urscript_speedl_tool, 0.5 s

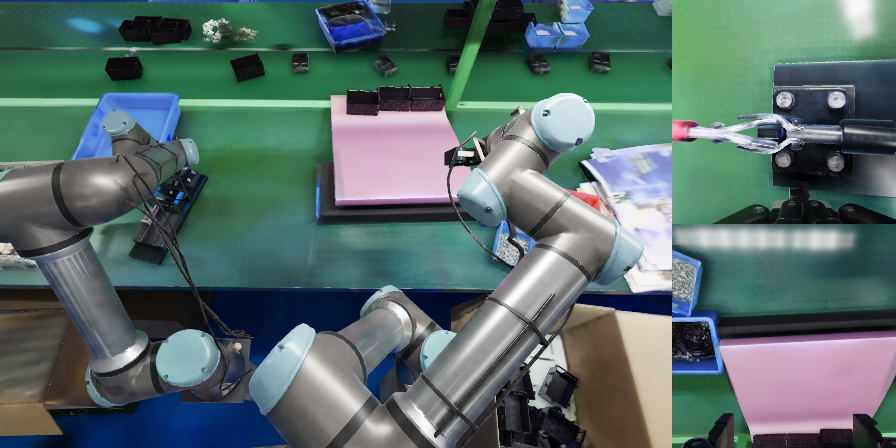R 293 615 494, -2 88 48, -100 -3 0, 87. L -575 1002 774, 5 97 22, -24 23 -94, 0. Camera 1039, 0 87 49, 100 0 0

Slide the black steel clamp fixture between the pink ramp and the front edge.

speedl(in_tool([0.000, 0.000, 0.000, 0.00, 0.00, 0.00]), a=5) # right
rq_move(2) # right
speedl(in_tool([0.000, -0.001, 0.001, 0.00, 0.00, 0.00]), a=5) # left
rq_move(254) # left
